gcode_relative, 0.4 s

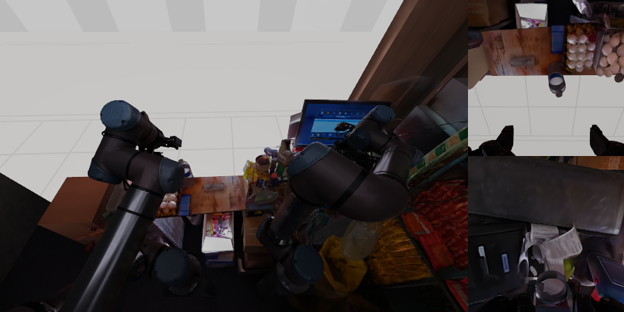R 517 -547 428, 24 1 -97, -3 100 0, 38. L 380 293 614, 48 -2 -88, 0 100 -2, 87. Camera -118 37 1161, 64 -2 -77, -2 -100 1

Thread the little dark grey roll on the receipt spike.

T1 G91 G1 X2.2 Y-0.9 Z-20.8 A0.0 B0.0 C0.0 S0.0
